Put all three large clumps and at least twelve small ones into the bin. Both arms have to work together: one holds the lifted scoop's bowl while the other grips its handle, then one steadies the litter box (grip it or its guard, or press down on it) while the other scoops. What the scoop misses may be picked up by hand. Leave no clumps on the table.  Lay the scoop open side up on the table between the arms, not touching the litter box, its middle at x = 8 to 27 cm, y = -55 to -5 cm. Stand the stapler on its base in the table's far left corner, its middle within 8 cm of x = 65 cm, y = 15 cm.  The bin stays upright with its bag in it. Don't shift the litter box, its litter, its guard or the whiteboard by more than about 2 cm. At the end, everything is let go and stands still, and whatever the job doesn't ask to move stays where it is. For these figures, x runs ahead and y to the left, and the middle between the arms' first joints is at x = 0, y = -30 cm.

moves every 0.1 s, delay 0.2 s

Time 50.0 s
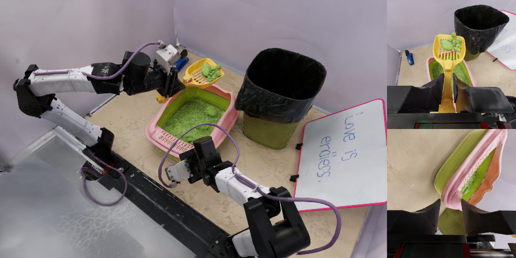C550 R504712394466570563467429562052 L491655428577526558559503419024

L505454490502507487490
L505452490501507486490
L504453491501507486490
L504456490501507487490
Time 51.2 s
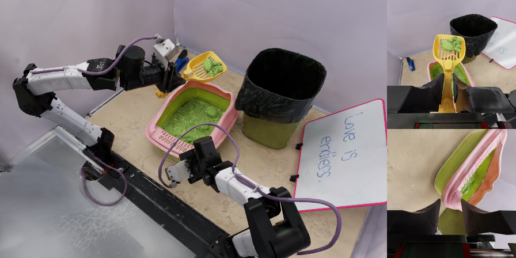C550 R504712393466570563467429562052 L492647426581521554554505416024

L503475496500503491490
L502486497500502494490
L501495499
hold
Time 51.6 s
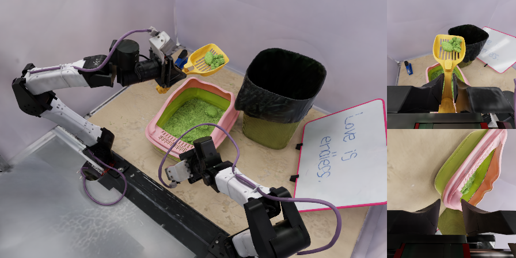C550 R504712393466570563467429562052 L492640425584514552552500415024

L501503500
L500504500
L500504501
L500504501
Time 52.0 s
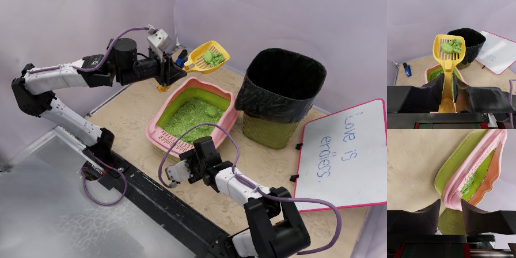C550 R504712393466570563467429562052 L493638425585512551552499414024

L500504500
L500504500
L500504501
L500504501
L500504501
R500500500500500500527 L510503500499504502490
R500500500500500500527 L520502499499509502490
R501500500500501500521 L534501504498511503490
R502502501 L542496510498512503490
R502502501 L544489511498513501490
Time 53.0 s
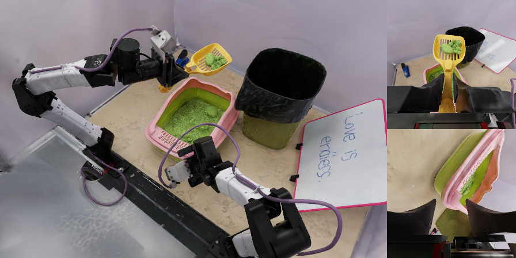C550 R503711393464570562467428561078 L495640425586515548549500413024

R503502501 L543487513498513501490
R503502501 L542486513498512500490
R503502501 L543485515499511501490
R503502501 L531488509499509500490
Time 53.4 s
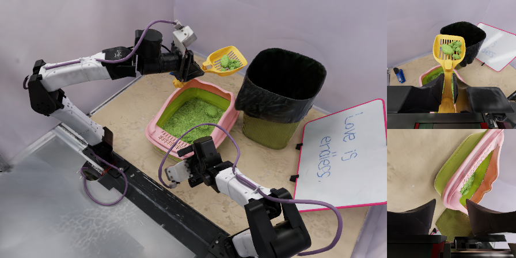C550 R503711393464570562467428561078 L508642431589522541542500409024

R503502501 L530491511499509501490
R502502501 L530493513499509503490
L537491519499509503490
L529495514499507503490
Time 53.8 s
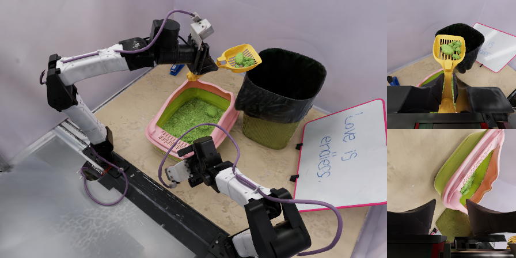C550 R504711393465570562467428561078 L519641435591525534535499406024

L528500513498507505490
L528499513498507506490
L534493520499507505490
L524498516499505504490
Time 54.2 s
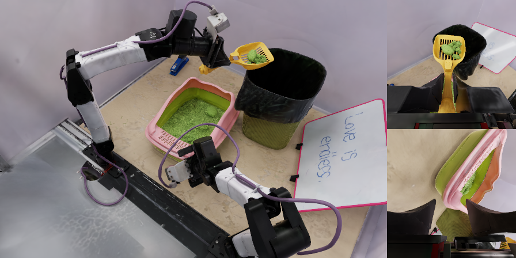C550 R504712393465570562467429562078 L530640441591529528530499405024

L523507513502506508490
L525509512505506510490
L521502510506505507490
L518510506510505509490
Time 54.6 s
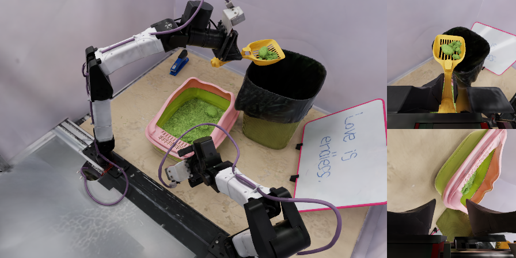C550 R504712393465570562467429562078 L540640447591533524526501403024

L513518501513506513490
L513509499514506510490
L514504498513506507490
L506505497530512511490
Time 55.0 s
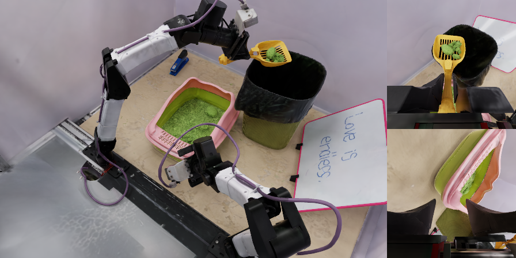C550 R504711393465570563467428562078 L547642449590537523520511403024

L501501500548519514490
L498498501564525517490
L497497502573529518490
L495484503578531516490
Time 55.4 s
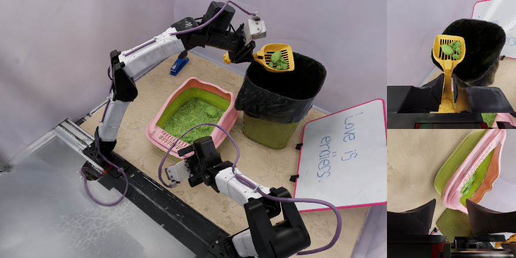C550 R504711393465570563467428562078 L551646448588542521504539408024

L494469504580533512490
L494464504581534511490
L495467505582534512490
L498470503561524507490
